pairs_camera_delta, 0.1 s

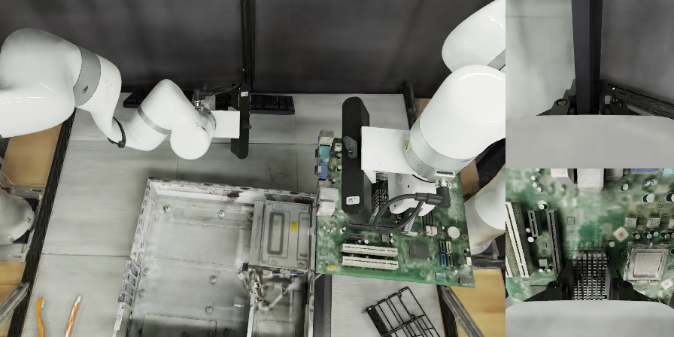R 226 54 682, -1 43 90, 9 -90 43, 36. L -114 -164 1076, 2 -38 92, 4 -92 -38, 21. Camera 973, 1 -43 -90

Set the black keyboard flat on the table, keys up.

R: position x=+0 y=+0 z=+0 grip=-36 | L: grip=+39
